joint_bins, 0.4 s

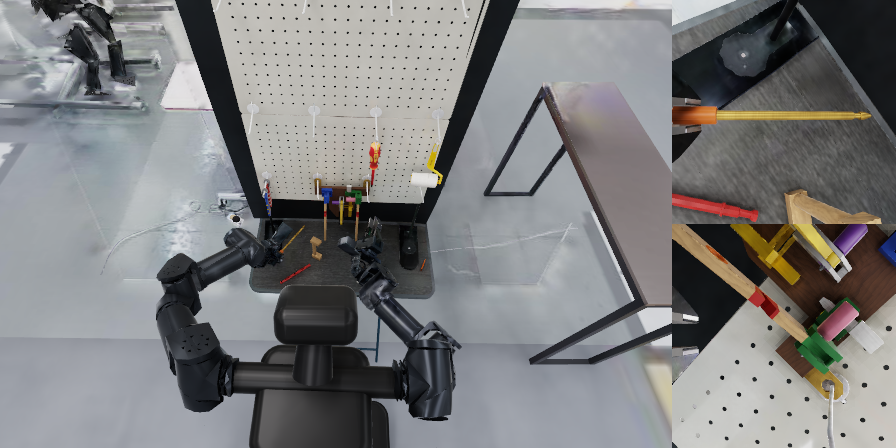R joints -18 -19 42 -90 9 31 -43, 600 -168 262, 98 -19 7, -18 -68 71, 18. L joints -57 36 -79 -75 67 49 14, 547 201 89, 45 -9 -89, -55 -81 -20, 14. Camera -149 -43 1369, 55 1 -83, 3 -100 1

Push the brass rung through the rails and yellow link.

154 132 114 65 93 162 125 44 128 147 114 86 95 113 151 0
